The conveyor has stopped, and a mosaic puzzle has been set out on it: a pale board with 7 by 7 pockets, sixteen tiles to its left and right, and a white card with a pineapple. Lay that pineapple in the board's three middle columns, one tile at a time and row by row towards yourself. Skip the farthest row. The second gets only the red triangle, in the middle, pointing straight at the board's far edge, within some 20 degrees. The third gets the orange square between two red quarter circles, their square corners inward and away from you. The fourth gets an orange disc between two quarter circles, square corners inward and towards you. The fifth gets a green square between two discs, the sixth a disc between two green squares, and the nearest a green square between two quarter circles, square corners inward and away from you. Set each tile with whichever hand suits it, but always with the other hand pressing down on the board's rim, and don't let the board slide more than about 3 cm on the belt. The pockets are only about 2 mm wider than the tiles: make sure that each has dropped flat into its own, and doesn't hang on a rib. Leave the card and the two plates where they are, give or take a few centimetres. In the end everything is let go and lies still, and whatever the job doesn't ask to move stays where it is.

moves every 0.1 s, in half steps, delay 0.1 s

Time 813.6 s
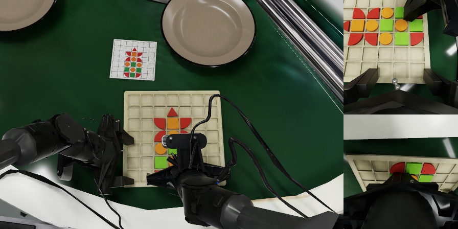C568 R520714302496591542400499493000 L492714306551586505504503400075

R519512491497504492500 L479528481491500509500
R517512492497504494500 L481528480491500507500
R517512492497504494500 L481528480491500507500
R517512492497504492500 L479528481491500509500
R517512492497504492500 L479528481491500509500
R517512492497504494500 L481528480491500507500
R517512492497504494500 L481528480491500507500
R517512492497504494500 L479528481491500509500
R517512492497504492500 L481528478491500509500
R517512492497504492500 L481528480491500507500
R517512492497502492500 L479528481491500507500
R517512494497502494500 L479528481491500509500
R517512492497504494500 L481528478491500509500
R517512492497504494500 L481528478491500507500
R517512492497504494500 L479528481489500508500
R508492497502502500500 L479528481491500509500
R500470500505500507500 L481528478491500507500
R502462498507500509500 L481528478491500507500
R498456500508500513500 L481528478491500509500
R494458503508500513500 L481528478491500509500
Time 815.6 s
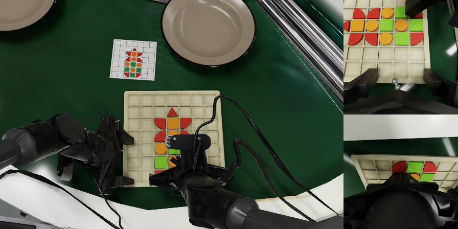C568 R521712301495590543400498493000 L492714306551586505504503400075

R493462505508500511500 L481528480489500508500
R493472505505500509500 L481528480491500507500
R492480503505500505500 L481528480491500507500
R494484503 L481528478491500509500
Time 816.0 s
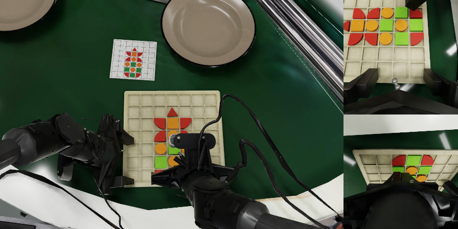C568 R521708301492589545400495493000 L492714306551586505504503400075

R492486503 L481528478491500509500
R492486503503498506500 L479528481491500507500
R490486503503498506500 L479528481489500508500
R490486503503498506500 L481528480491500509500
R488484504503498506500 L481528478491500509500
R488484504503498506500 L481528478491500507500
R488484504503498506500 L481528480491500507500
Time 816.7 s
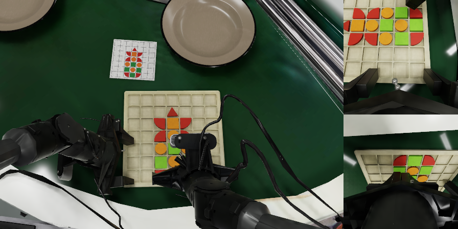C568 R521708301493589545400495494000 L492714306551586505504503400075

R489484506505498505500 L479528481491500509500
R489484506505498505500 L479528481491500509500
R489484506505498505500 L481528480491500507500
R490484501498500502500 L481528480491500507500
R492484499492500497500 L479528481491500509500
R492484499483500496500 L479528479491500509500
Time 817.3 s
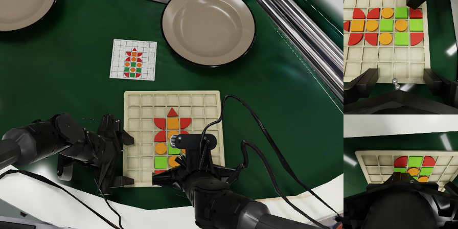C568 R522708301494590544400496494000 L492714306551586505504503400075

R490484499479500497500 L481528480491500507500
R490492499475498497500 L481528480491500507500
R488498498471498498500 L479528481491500509500
R488502500470498502500 L479528481491500509500
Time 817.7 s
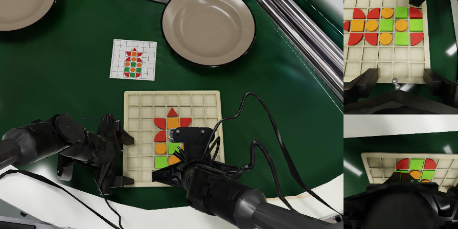C568 R522708300499595531400500496000 L492714306551586505504503400075

R486504500470500504500 L481528480491500507500
R486500502479500507500 L481528480491500507500
R484500502479500509500 L479528481491500509500
R486500502479500511500 L479528481491500509500
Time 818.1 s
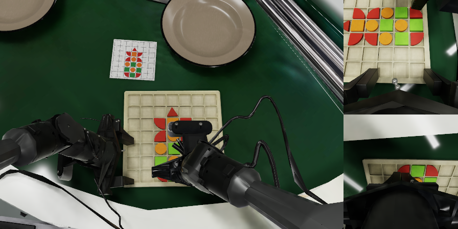C568 R523711298501599514400501497000 L492714306551586505504503400075

R486502504477500511500 L481528480491500507500
R484498504485500510500 L481528480491500507500
R483492506495500509500 L479528481491500509500
R483488506501500508500 L481528478491500509500
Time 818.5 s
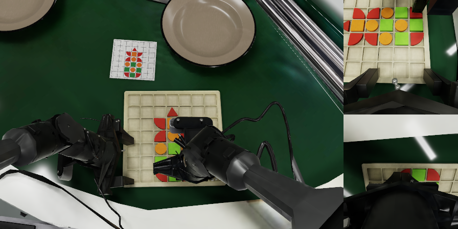C568 R523713297499600501400499497000 L492714306551586505504503400075

R483486508503500508500 L481528480491500507500
R483486508503500508500 L479528481491500507500
R485486508503502508500 L479528481491500509500
R485486510503502508500 L481528478491500509500
